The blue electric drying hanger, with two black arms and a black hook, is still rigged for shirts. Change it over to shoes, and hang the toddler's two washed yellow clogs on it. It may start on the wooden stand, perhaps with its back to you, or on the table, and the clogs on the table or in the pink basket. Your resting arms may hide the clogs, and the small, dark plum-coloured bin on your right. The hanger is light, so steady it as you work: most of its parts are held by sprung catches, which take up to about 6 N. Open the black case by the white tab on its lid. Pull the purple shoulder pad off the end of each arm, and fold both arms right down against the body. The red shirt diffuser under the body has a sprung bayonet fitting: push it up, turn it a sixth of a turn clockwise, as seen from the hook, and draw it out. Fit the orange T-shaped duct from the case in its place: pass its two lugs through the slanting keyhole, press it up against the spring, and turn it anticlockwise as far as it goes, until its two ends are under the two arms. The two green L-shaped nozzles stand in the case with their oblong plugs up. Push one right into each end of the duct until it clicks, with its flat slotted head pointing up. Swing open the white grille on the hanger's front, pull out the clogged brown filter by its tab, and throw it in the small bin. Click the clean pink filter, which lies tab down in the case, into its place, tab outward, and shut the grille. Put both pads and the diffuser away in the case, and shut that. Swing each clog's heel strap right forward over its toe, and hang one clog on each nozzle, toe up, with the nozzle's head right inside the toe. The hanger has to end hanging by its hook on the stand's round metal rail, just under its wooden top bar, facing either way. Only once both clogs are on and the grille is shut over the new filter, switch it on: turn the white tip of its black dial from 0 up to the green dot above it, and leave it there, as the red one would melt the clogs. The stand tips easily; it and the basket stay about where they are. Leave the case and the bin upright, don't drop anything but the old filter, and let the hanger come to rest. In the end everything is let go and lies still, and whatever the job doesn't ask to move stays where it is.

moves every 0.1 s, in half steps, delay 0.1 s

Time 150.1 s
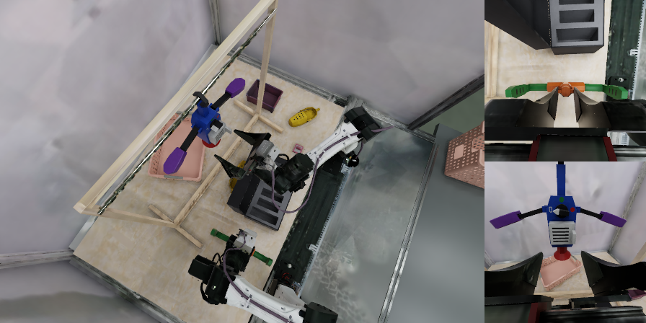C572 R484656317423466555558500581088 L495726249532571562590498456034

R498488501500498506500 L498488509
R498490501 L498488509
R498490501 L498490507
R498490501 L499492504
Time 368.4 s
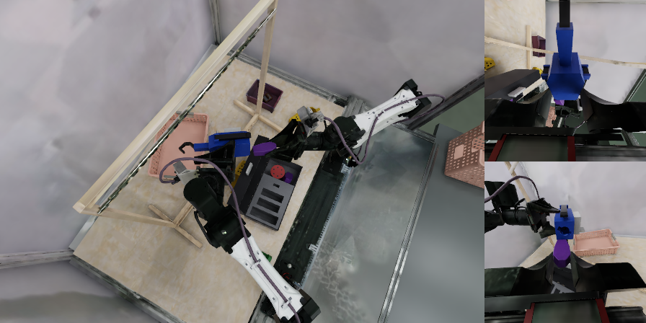C572 R515664319403476496488533594034 L487663315504528596499404528062

R506618484517498471490 L507488502
R505632480520498466490 L507486502
R507634481520496466490 L507484502
R506632484520498466490 L507484502505502496490
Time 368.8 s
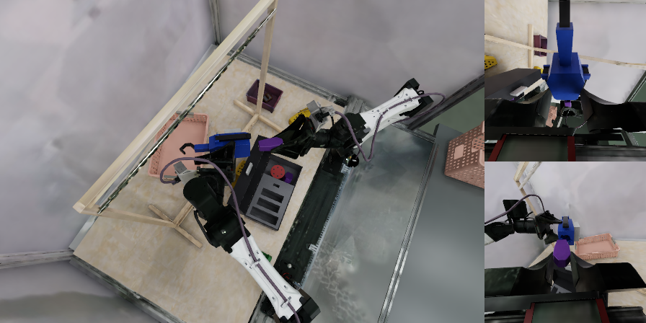C572 R518662319404473497487535593034 L487664315505528596499404529062

R500634484521498463490 L507484502505502496490
R493638481522498461490 L507484502505502496490
R486644479524496460490 L507484502505502496490
R485644477524496460490 L507482502505502496490
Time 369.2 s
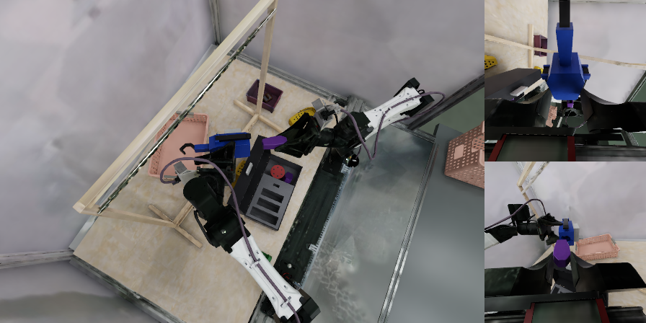C572 R520661320404472498487536592034 L487664315505529596499404529062

R485642477524496460490 L507482502
R486642479524496460490 L504482501
R485642477524496460490 L504482501
R485640477524496460490 L504484501
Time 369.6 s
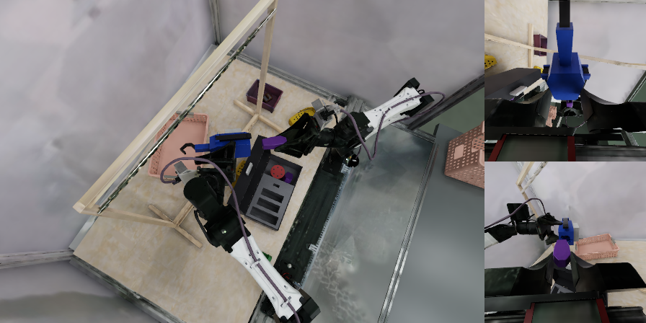C572 R520661320404472498488536593034 L487664315505529596499404529062

R485640477525496462490 L504482501
R485640477523496463490 L504484501
R485638477523496463490 L504484501
R485638477523496463490 L504484501
R485638477523496463490 L504482501
R485638477523496463490 L504484501
R485638477523496463490 L504484501
R487630481524496465490 L504484501
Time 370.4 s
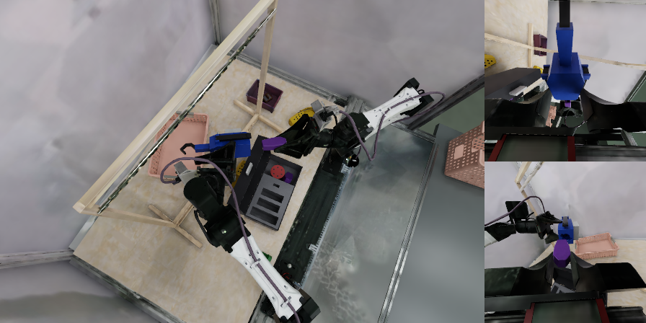C572 R519665319403475497488535593034 L487664316505529596498404529062

R490606486519498470490 L504484501
R496568495513498480490 L504484501
R501538498509498489490 L504484501
R499534498508498492490 L504484501
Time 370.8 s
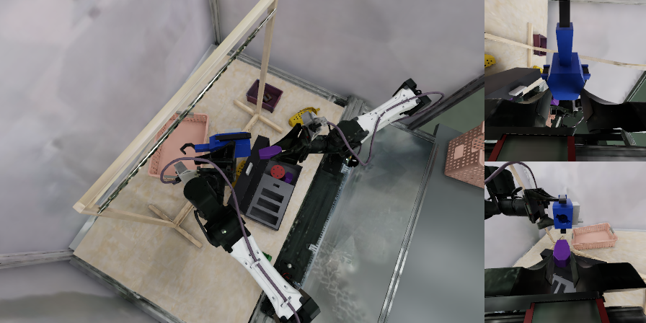C572 R518675317401485495491531595034 L487664316505528596497404528062

R499532498506498492490 L504486499
R500530500506500492490 L502490499
R500530500506500492490 L502490499
R500530500506500492490 L500492500
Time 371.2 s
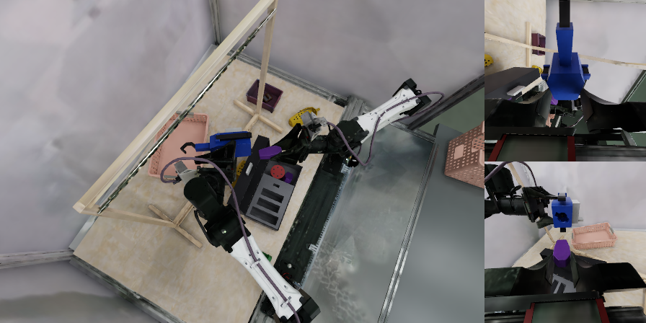C572 R518675317401485495491530595034 L488663316506527596497404527062

R499530498506498492490 L500492500
R499530498506498492490 L500492500
R499530498506498492490 L500492500
R500530500506500492490 L500492500
R500530500506500492490 L500492500
R500530500506500492490 L500492500
R500526500506500492490 L500492500
R500526500507500494490 L500492500
R500526500507500494490 L499492498
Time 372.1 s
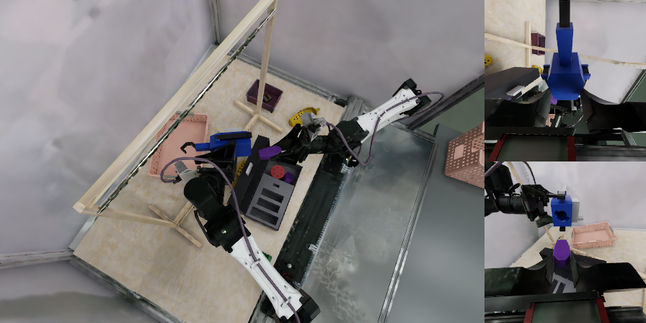C572 R518676317401486495491530595034 L488663316506527596497404527062

R501524498505498495490 L500494500
R501522498505498495490 L500494500
R501522498505498495490 L500494500
R500522500505500495490 L500494500
R500522500505500495490 L500494500
R500522500505500495490 L499494498
R500522500505498495490 L500494500
R501522498505498495490
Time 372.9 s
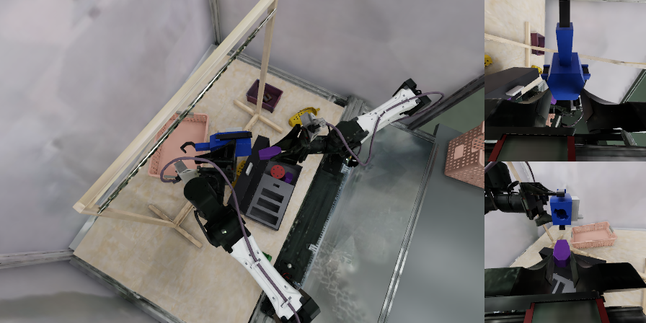C572 R518676317401487495491530595034 L488662316506527596498404527062

R500520500505500495490
R501516498
R500514500
R500514500
R500514500
R500514500
R500514500
R501504502
R501496504
R501466512503498495490
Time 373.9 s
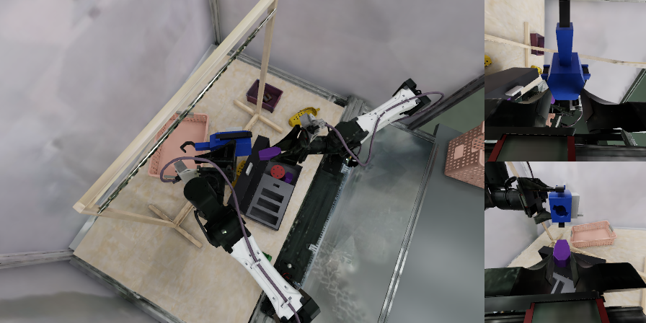C572 R518677317401488495492529595034 L488662316506526596498404526062

R501434518501498496490
R502400524499498496490
R505390526
R507412519500496492490
